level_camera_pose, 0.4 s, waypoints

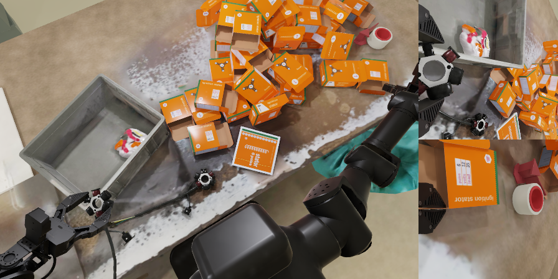R 770 957 573, 15 73 67, 98 0 -22, 2. L -329 775 71, 37 68 64, 86 1 -51, 81. Camera 981, 0 94 33, 100 0 0
R692739393515573567598500478002 L418694268537568564586501449081

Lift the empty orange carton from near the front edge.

R697735391515573567598500478000 L405694296524565572595501468068
